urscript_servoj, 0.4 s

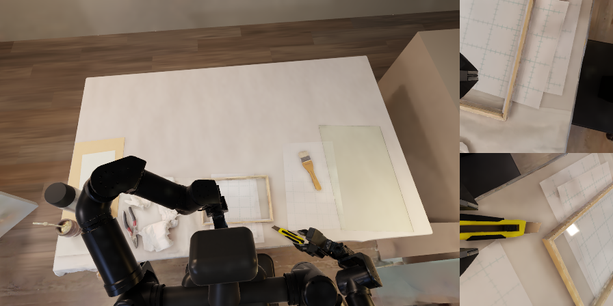R joints 74 -28 -34 -139 -3 12 52, 148 -309 26, 36 53 -77, 83 -55 0, 43. L joints 62 161 53 -134 17 22 -51, 271 21 124, 1 0 -100, -19 98 0, 0. Camera 63 -27 1184, 40 -2 -92, -8 -100 -1
servoj([1.2986, -0.4952, -0.6001, -2.4259, -0.0572, 0.2105, 0.9030]) # right
rq_move(152) # right
servoj([1.0879, 2.8047, 0.9276, -2.3427, 0.3041, 0.3890, -0.8896]) # left
rq_move(255) # left

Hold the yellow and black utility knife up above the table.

servoj([1.2916, -0.4994, -0.5884, -2.4122, -0.0522, 0.2039, 0.8981]) # right
rq_move(150) # right
